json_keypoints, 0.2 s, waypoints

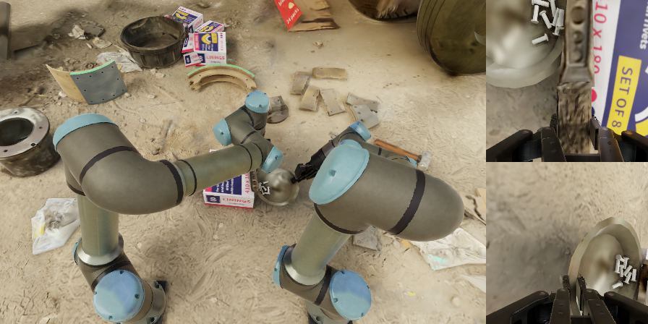R 426 -235 87, -16 59 -79, -21 76 62, 12. L 525 -62 124, 7 0 -100, -8 100 0, 38. Camera -96 1 991, 56 -3 -83, -1 -100 3
{"right": {"points": [446.1, -306.6, 181.5, 429.7, -247.2, 77.3, 423.1, -223.2, 96.8]}, "left": {"points": [516.4, -62.6, 244.0, 522.1, -33.1, 124.2, 527.0, -91.3, 124.3]}}

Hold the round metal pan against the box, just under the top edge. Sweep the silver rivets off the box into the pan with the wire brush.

{"right": {"points": [446.1, -306.9, 181.9, 428.9, -243.0, 81.2, 424.7, -227.8, 93.6]}, "left": {"points": [516.5, -70.4, 246.3, 522.8, -59.9, 126.5, 524.5, -79.8, 126.5]}}
